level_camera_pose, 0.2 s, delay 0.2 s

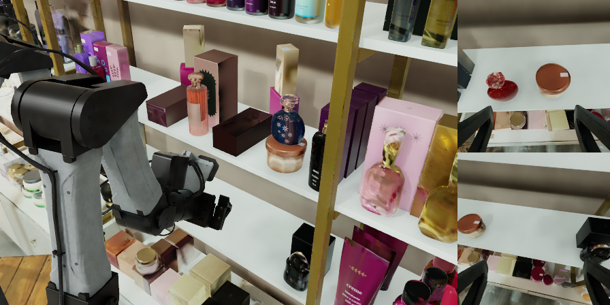R -51 549 683, 41 51 76, 88 0 -47, 97. L -274 622 925, 54 55 64, 76 2 -65, 84. Camera 487, 0 53 85, 100 1 0
R487637421541551576588500453097 L432656481554555564576502435084

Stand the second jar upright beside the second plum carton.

R487637421541551576588500453098 L439669480551559563578500437085
